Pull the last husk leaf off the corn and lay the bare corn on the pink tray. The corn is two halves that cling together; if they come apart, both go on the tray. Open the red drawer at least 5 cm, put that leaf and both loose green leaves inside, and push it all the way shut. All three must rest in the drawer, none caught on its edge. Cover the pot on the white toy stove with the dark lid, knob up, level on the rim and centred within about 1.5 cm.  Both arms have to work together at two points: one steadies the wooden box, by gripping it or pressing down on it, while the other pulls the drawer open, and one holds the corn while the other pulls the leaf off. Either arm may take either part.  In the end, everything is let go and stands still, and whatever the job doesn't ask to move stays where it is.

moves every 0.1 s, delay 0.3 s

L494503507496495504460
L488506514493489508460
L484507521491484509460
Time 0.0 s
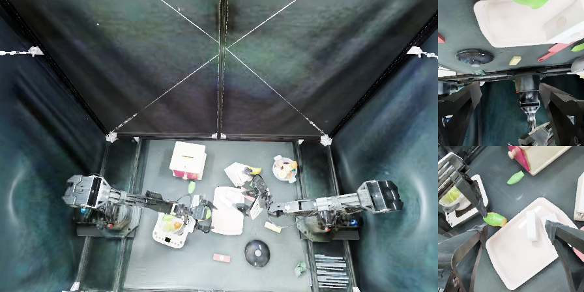C564 R522765316423554534557537573069 L500779298584553490516493598070

L483505525490482509469
L483505527490480509481
L483504527490479508495
L482504527491479508500
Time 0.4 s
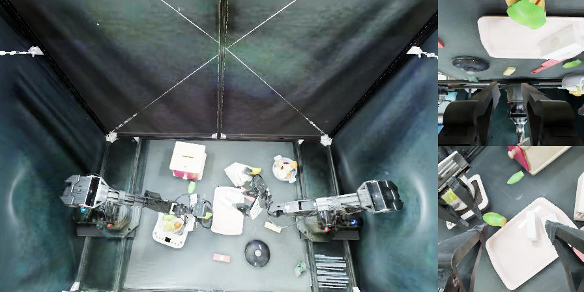C564 R522765316423554534557537573069 L495783302578562496503503600012

L482505526492479507500
L482504526495479507500
L482505527496480507500
L483505527497480506500
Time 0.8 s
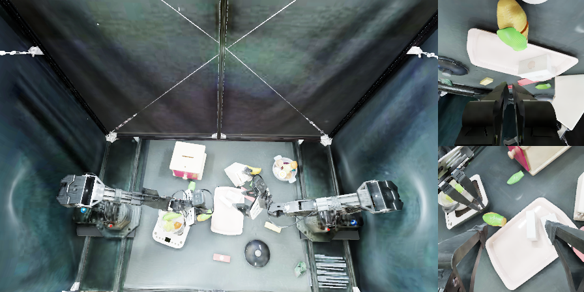C564 R522765316423554534558537573069 L489786309571571506477516596002

L483505527496478506500
L482505527497478506500
L482505526497478506500
L483504526498477504500
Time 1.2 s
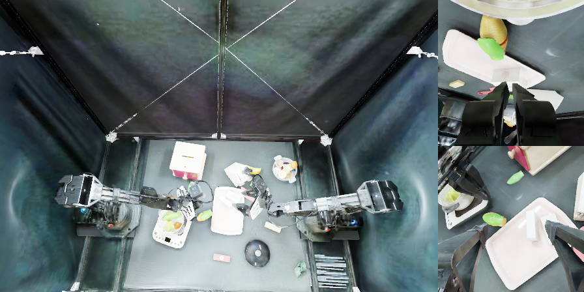C564 R522765316423554534558537573069 L483789317561577517452519586002

L484503527499477504500
L485503527500477503500
L484504527501477503500
L485504526502477503500
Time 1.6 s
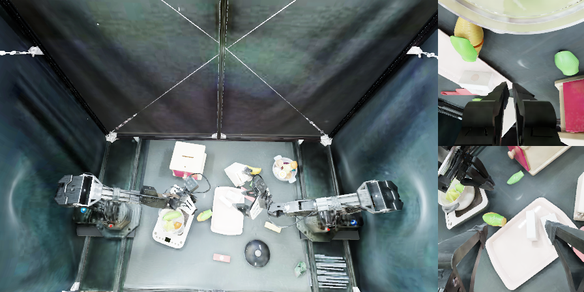C564 R522765316423554534558537573069 L476791324550582529430518569002

L485504526503477503500
L486504527504477503500
L485504527505477502500
L485505527506477502500
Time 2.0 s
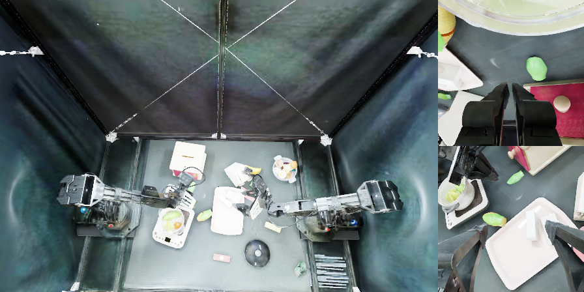C564 R522765316423554534558537573069 L470794331536584540413515547002

L486506527507477502500
L490510524506482504500
L494513520505487505500
L497513517504491505500
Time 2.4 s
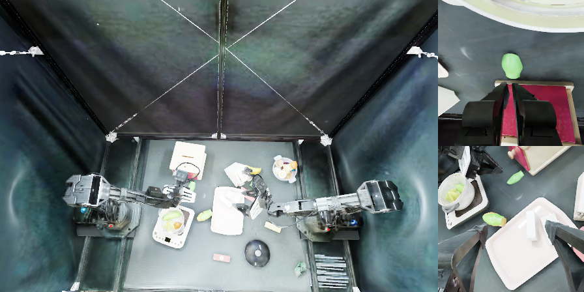C564 R522765316423554534558537573069 L464798338521583552403510523002

L500509514503493503500
L500507512502494502500
L501505511502496502500
L501504511502497502500
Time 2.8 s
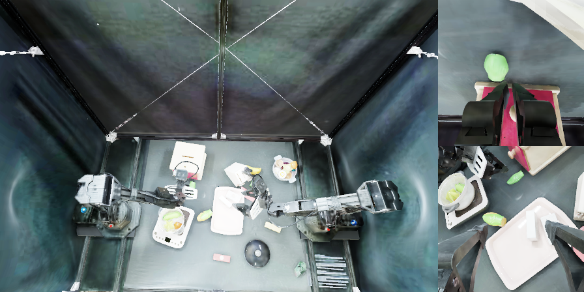C564 R522765316423554534558537573069 L462803342510582557401504512002

L501505510501497502500
L501505510501496501500
L501504510501496501500
L501501509502497500500
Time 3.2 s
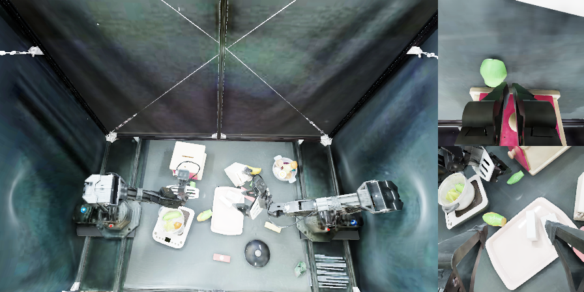C564 R522765316423554534558537573069 L463806343506582557400501510002

L501498507
L501496507
L500497506
L501496506
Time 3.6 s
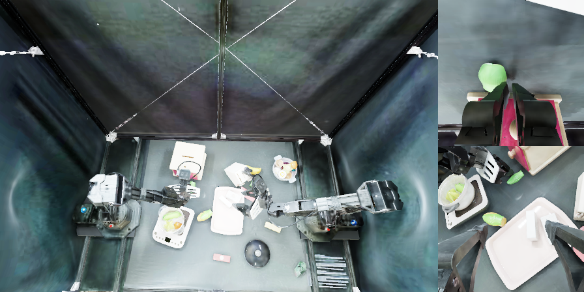C564 R522765316423554534558537573069 L463808344504582558400499508002

L501496506
L500497505
L500499504
L500499502
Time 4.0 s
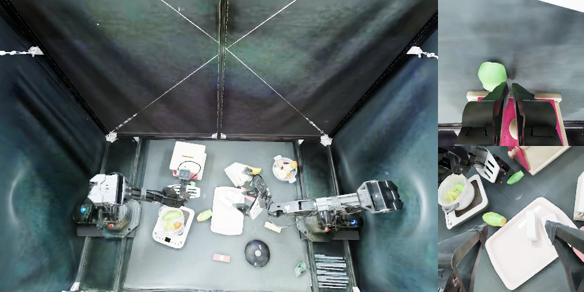C564 R522765316423554534558537573069 L463807344504581558400499508002

hold
hold
hold
hold
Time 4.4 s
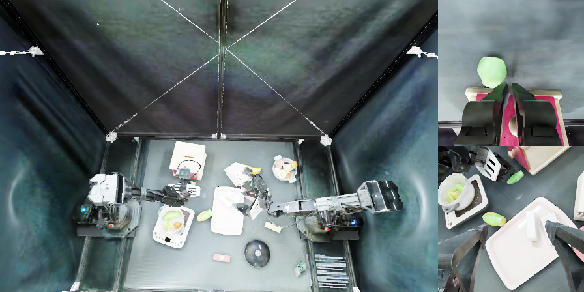C564 R522765316423554534558537573069 L463807345504581559400500507002

hold
L499505503
L498510506
L504510505
L508507502
L513504499
L516503498
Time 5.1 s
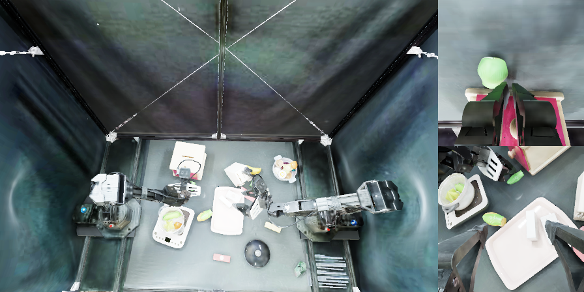C564 R522765316423554534558537573069 L463809347504581559400500506002

L517503495
L516503493
L516504490
L516503487499502501500
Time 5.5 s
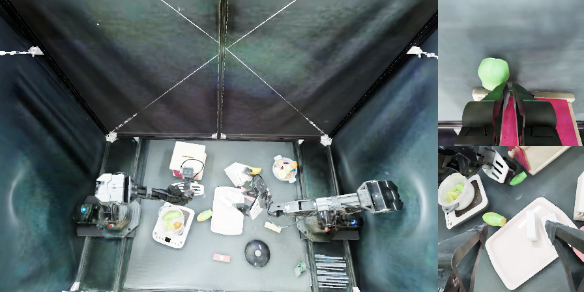C564 R522765316423554534558537573069 L467809348503580560400501505002

L516502484499503501500
L515502481499503501500
L513502479499503501500
L510501479499503501500
